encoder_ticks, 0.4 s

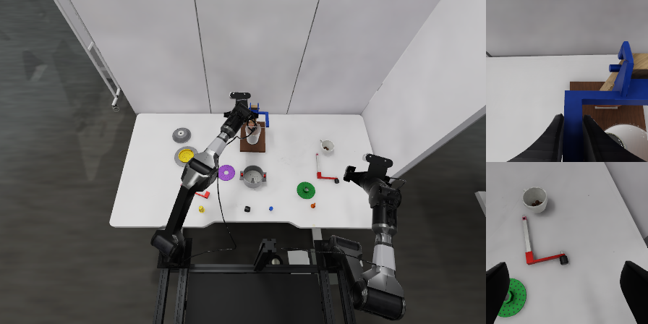R joints -14 49 -44 0 47 0, 237 -371 255, 68 -15 -71, -27 -96 -5, 89. L joints -32 139 -139 21 63 -35, 554 62 165, 59 1 -81, 0 -100 -2, 14. Camera -151 46 1043, 47 0 -88, 2 -100 1
1884,2605,1550,2051,2580,2053,89,1686,3628,464,2292,2770,1652,14

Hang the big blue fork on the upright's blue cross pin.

1884,2605,1550,2051,2580,2053,90,1690,3633,481,2294,2755,1643,0
